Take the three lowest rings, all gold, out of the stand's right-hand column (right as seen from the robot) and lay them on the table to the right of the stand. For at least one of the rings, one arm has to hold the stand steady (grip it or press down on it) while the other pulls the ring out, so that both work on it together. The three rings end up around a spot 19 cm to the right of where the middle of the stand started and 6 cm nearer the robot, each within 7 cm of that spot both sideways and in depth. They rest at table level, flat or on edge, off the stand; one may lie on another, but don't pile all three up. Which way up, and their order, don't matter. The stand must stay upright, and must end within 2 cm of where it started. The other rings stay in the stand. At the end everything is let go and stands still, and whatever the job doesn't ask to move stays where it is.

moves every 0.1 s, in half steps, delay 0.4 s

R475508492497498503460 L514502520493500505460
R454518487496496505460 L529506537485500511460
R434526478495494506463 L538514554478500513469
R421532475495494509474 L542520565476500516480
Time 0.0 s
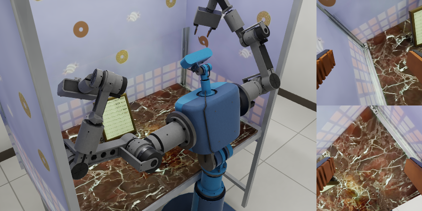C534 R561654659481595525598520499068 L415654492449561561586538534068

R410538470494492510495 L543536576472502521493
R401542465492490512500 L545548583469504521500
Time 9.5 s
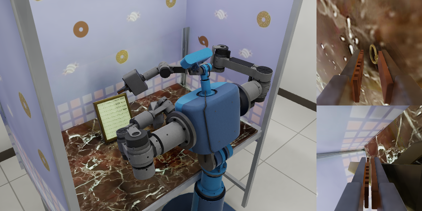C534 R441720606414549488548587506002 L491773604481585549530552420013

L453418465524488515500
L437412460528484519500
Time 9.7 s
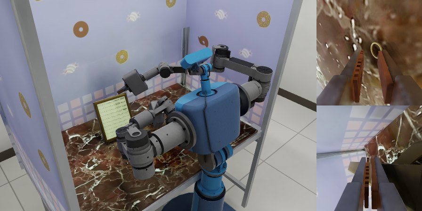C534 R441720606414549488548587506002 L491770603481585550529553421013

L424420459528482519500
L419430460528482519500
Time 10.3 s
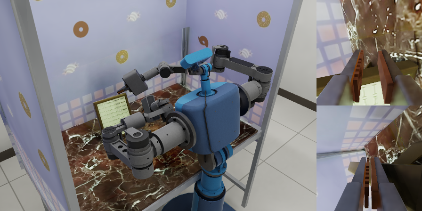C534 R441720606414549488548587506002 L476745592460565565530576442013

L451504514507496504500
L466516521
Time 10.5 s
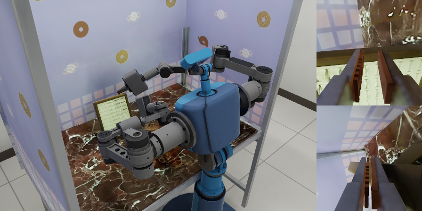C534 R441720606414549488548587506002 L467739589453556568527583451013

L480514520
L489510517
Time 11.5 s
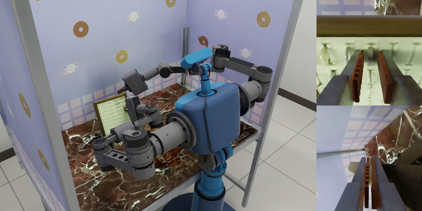C534 R441720606414549488548587507002 L452740593447549569526587459013

hold
hold
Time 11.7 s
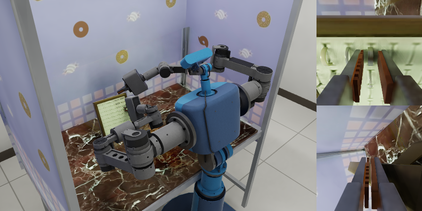C534 R441720606414549488548587507002 L452740593447549569526587459013

R501504498
L504498495
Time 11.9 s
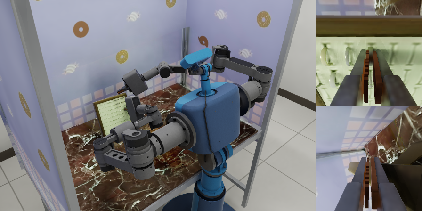C534 R441720606414549488548587507002 L452740593447549569526587459003

L505496491
L506492490
L509490487
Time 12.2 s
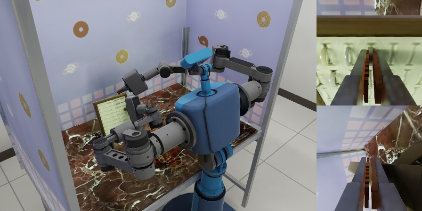C534 R441720606414549488548587506002 L452740593447549569526587459003

L513488479
L515484473
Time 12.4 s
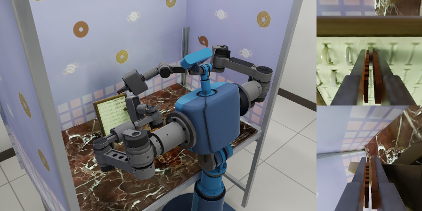C534 R441720606414549488548587506002 L453739593447549569526587459003

L536496483496502499498
L556508493491504495498
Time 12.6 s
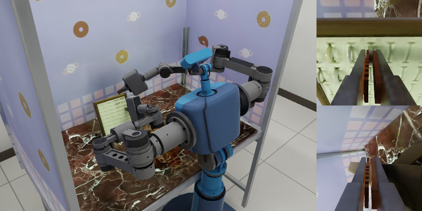C534 R441720606414549488548587506002 L454738591447549570526587459003

L570532510483510489498
L576552525478514486498
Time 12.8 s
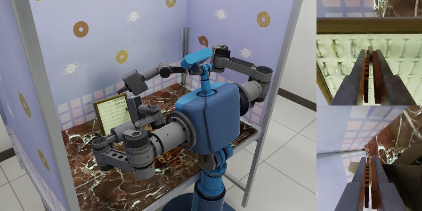C534 R441720606414549488548587506002 L455737589447549570526587459003

L572564533473516482498
L570574536470518480498
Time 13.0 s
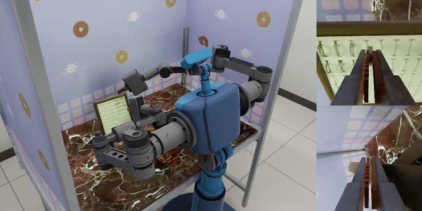C534 R441720606414549488548587506002 L460737587448551569526586456003

L554572533473516482498
L542570531476514485498
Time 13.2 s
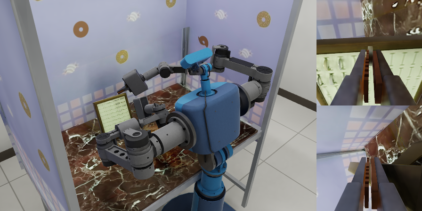C534 R441720606414549488548587506002 L467741589453558567529581449003

L528564526480512486498
L519560521483508489498
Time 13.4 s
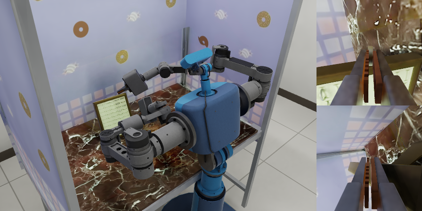C534 R441720606414549488548587506002 L475749592462568562530573439003

L511550518488506492498
R500502500 L508544515492506494498
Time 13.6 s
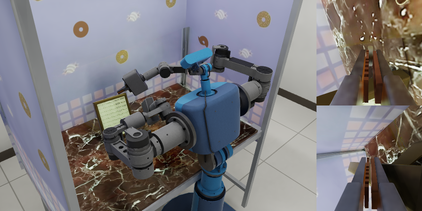C534 R441720606414549488548587506002 L480757596470576557530565430004

L504534511
L500526506
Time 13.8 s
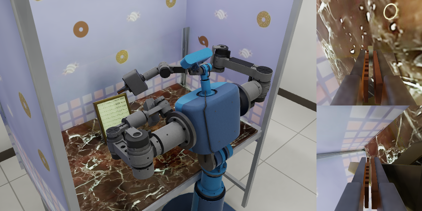C534 R441720606414549488548587506002 L483763599476581553530558424004

L500512503
hold
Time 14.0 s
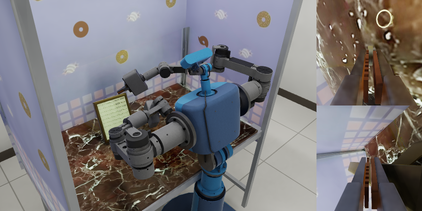C534 R441720606414549488548587506002 L484769601480584550530554421004

hold
R501500498
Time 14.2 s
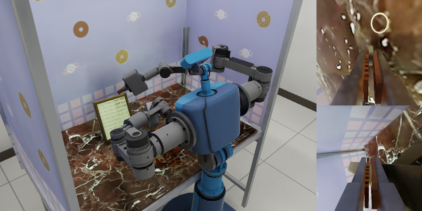C534 R441720606414549488548587506002 L484772602481585550530553421004

L500500500498500499514
L500502500498500499510
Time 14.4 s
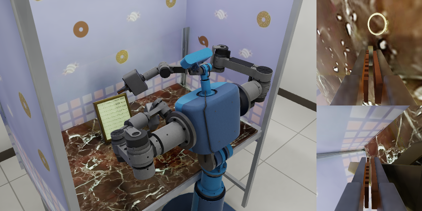C534 R441720606414549488548587506002 L485773602481585549530553420004

hold
hold
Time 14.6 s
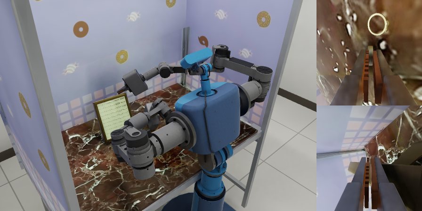C534 R441720606414549488548587506002 L485773602481585549530553420004

hold
hold
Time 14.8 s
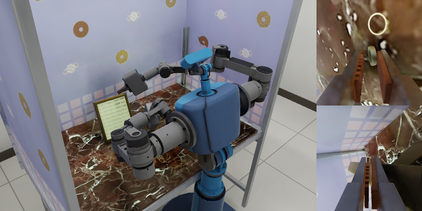C534 R441720606414549488548587506002 L484773602482585549530552420013

R500502500 L500478494502498501500
L500456487505498504500
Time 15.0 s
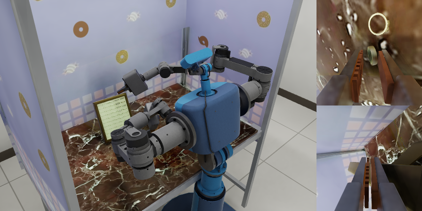C534 R441720606414549488548587506002 L484773602482585549530552420014

L493438481509494508500
L480426477515490510500
L462412473524488515500
L449404467528484519500
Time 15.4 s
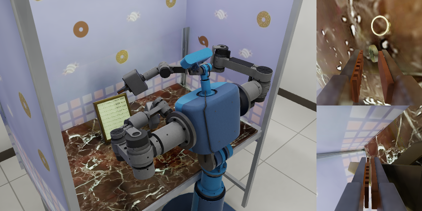C534 R441720606414549488548587506002 L485770601481584550530554421014

L441410468528484519500
L431416470528484519500
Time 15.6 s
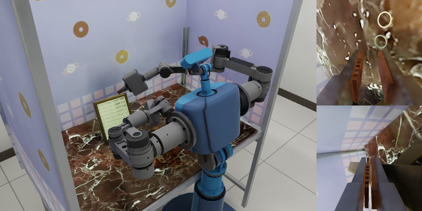C534 R441720606414549488548587506002 L484763599477582553530558424014

R500504500 L426432479524486518500
L431446486520488514500
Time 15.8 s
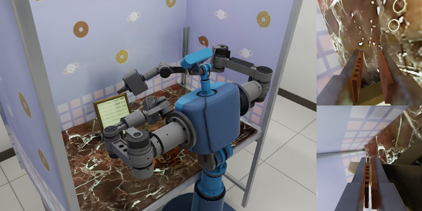C534 R441720606414549488548587506002 L480753596469574559531567432014

L434464497515490510500
L438480508512492508500
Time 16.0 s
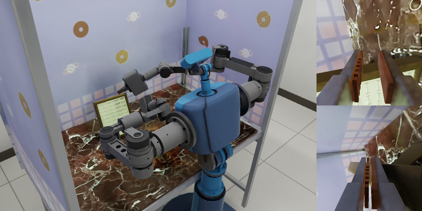C534 R441720606414549488548587506002 L473743592460565565529576442014

L453500518507496504500
L471514525
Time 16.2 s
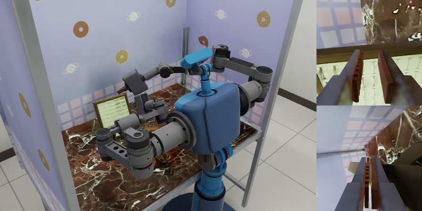C534 R441720606414549488548587506002 L465736590453556568527582450014

L482512521
L490510515
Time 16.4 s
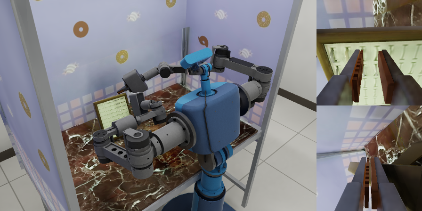C534 R441720606414549488548587506002 L458733590448551569526586456014

R501502498 L494506508
hold
